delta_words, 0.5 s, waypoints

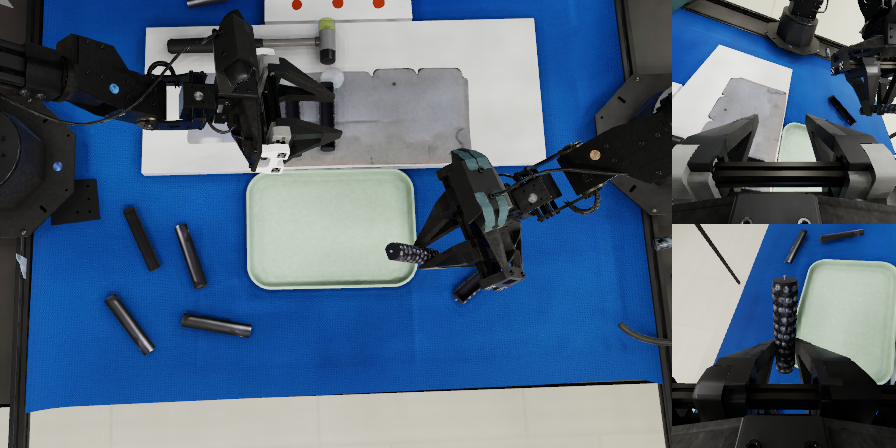R 108 796 114, -73 59 -34, -29 19 94, 19. L -13 766 280, 94 33 6, 16 -29 -94, 50. Camera 925, 0 98 19, 100 0 0

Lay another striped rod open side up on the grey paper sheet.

R left 40 up 16 away 76 cw 8 tipleft 19 close 13 L left 32 up 36 near 13 tipaway 15 cw 5 tipright 15 open 1
